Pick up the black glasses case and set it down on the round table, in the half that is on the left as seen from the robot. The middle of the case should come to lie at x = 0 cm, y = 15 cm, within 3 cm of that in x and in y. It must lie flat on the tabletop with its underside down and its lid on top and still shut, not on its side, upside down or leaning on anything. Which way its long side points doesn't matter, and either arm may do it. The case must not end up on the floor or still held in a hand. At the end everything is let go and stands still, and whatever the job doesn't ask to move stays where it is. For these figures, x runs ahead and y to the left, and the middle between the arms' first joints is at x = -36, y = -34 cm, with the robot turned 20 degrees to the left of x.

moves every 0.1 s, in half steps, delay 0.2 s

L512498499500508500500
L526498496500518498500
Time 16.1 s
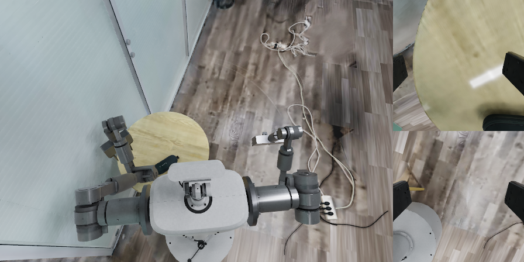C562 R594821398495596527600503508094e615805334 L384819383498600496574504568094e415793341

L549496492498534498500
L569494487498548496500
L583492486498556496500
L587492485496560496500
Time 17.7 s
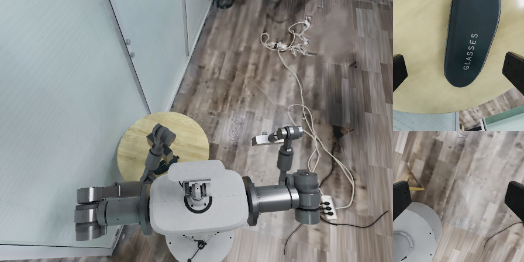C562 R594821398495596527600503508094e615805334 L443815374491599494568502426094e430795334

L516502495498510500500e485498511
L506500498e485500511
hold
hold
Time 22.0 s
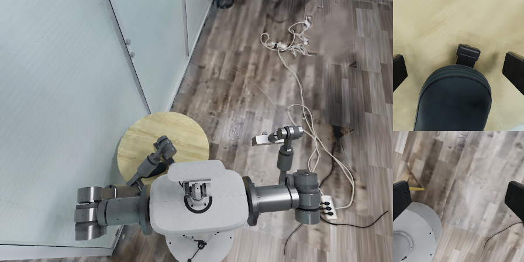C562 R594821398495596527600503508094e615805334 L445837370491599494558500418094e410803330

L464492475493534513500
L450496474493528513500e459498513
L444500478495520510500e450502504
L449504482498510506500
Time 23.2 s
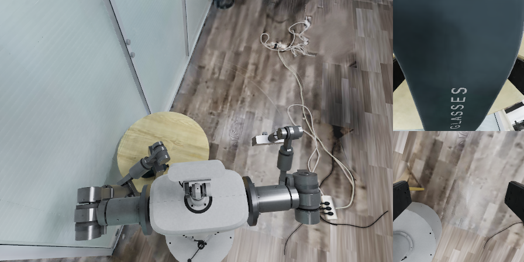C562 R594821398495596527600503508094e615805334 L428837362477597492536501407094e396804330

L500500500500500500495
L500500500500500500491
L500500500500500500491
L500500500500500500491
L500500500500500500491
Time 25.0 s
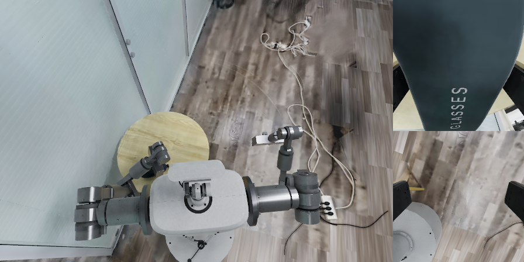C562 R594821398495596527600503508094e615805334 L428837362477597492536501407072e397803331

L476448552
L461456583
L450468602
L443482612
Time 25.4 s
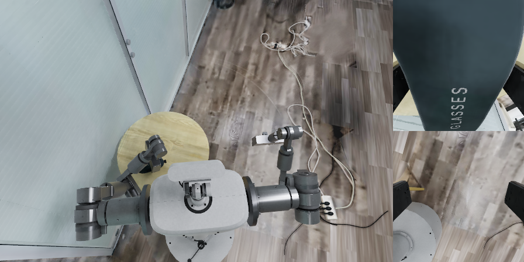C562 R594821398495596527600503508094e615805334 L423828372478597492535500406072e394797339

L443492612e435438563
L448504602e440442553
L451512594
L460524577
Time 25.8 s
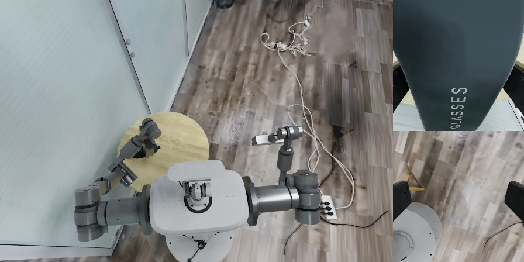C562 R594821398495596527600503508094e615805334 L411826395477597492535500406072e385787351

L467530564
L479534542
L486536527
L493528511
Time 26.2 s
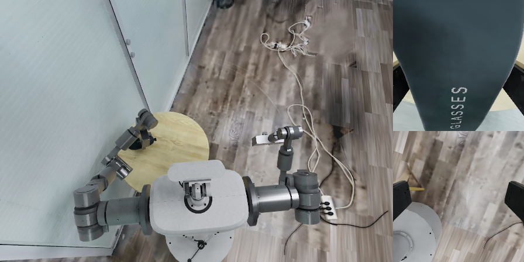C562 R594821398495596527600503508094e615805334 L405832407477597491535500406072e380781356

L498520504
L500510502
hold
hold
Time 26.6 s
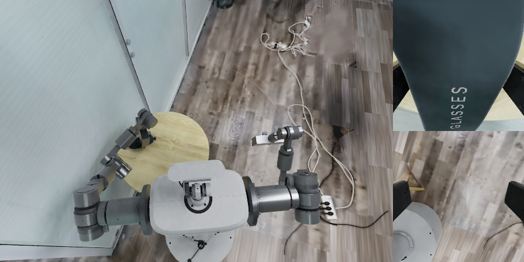C562 R594821398495596527600503508094e615805334 L404836410478597492536500407072e379780356

hold
L500500500500500500523
L500500500500500500523
L500500500500500500509
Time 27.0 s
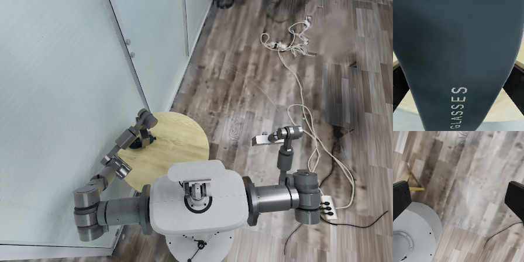C562 R594821398495596527600503508094e615805334 L404836410478597492536500407079e379780356

hold
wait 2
L500488500
L500476500
L500454498
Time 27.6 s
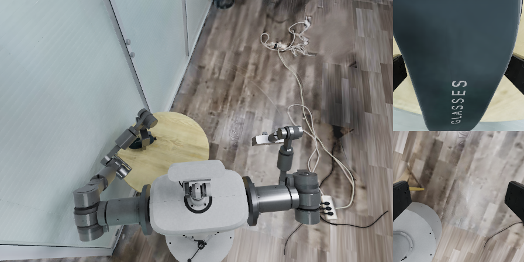C562 R594821398495596527600503508094e615805334 L404836410477597492536500407095e379780357

L500434500
L500426502
L500426502
L502446500
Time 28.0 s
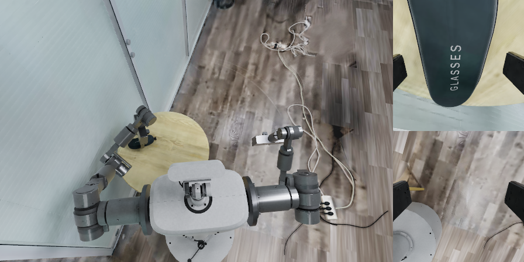C562 R594821398495596527600503508094e615805334 L403825410477597491536500407095e379777359

L502466500
L502484500
L500494500
hold
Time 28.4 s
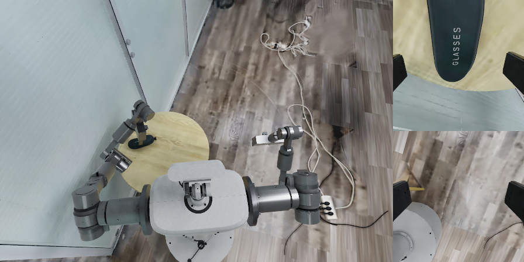C562 R594821398495596527600503508094e615805334 L403816410477597492536501407095e380773362

hold
hold
hold
hold
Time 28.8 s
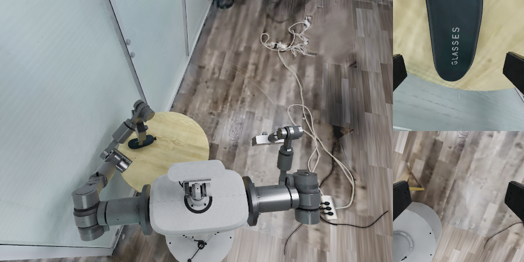C562 R594821398495596527600503508094e615805334 L403816410477597492536500407095e380773362

hold
hold
hold
hold
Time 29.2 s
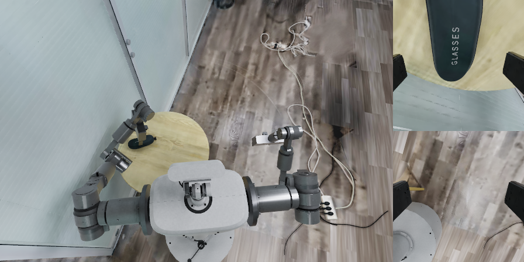C562 R594821398495596527600503508094e615805334 L403816410477597491536500407095e380773362

hold
hold
hold
hold
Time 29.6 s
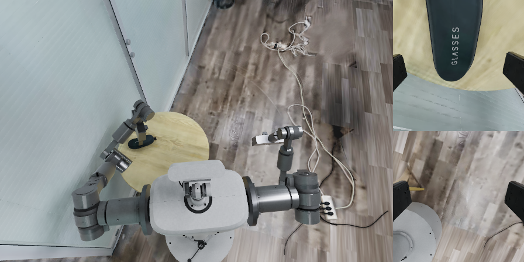C562 R594821398495596527600503508094e615805334 L403816410477597491536500407095e380773362

done
